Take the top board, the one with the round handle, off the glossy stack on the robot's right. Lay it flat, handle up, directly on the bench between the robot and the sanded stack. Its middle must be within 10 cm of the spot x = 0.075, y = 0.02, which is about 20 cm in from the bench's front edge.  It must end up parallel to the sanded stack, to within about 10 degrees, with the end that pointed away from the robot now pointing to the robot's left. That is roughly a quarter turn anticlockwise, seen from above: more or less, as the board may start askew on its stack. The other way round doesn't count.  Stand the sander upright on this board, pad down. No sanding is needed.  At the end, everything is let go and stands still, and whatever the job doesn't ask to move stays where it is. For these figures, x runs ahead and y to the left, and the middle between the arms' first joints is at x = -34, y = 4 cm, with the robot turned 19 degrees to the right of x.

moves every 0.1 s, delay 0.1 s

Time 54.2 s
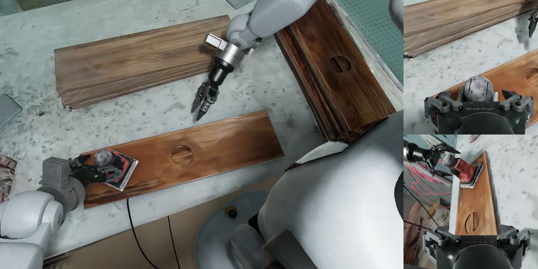C567 R492685342448548429482574564101e575574375 L432678309515575565598500478101e433573183

L489455465e537511450
L487453458e542512451
L486461458497498501500e539509461
L490478469497497501500e526505476
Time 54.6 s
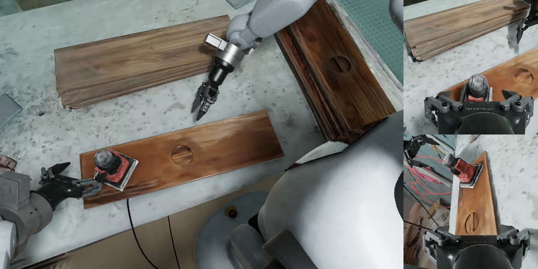C567 R492685342448548429482574564101e575574375 L426658294514575564598501478101e445576167

L499494486e511501490
L503505492
L504508494
L503508494
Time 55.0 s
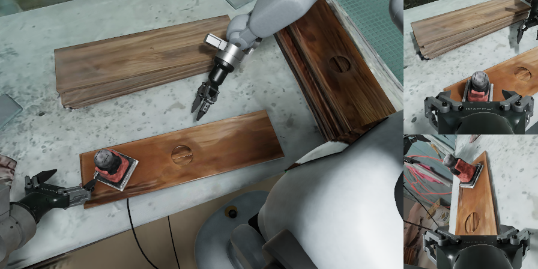C567 R492685342448548429482574564101e575574375 L425655292512575565598502479101e450577163

L502508494
L502508495
L502508495
L502508495
L502508495
L502508495
L502507495
L501504497
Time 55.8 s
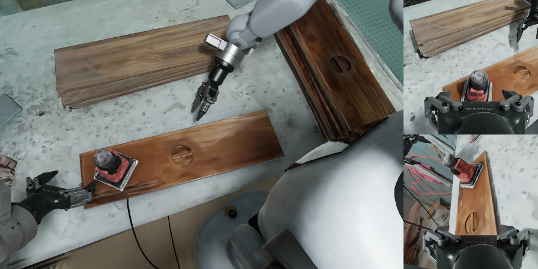C567 R492685342448548429482574564101e575574375 L425656291513576564598501479101e450577163

L500502498
L500502499
L500502499
L501502499
L501502498
L501502498
L501502499
L501502499
L501502499
L501502499
L501502499
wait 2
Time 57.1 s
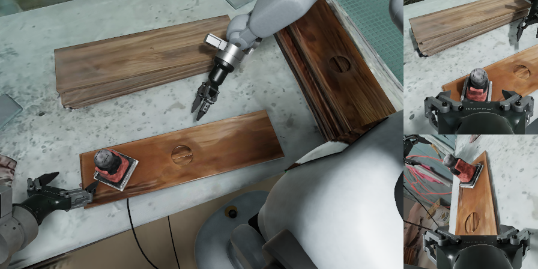C567 R492685342448548429482574564101e575574375 L425657291513576564598501479101e450577163

hold
hold
hold
hold
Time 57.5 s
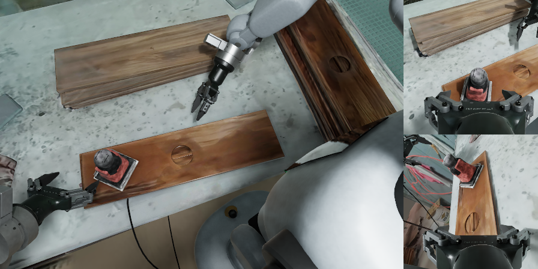C567 R492685342448548429482574564101e575574375 L425657291513576564598501479101e450577163

hold
hold
hold
hold
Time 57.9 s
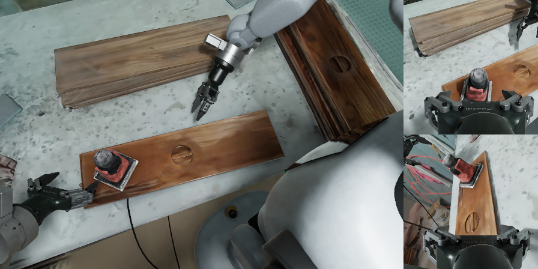C567 R492685342448548429482574564101e575574375 L425657291513576564598501479101e450577163

done
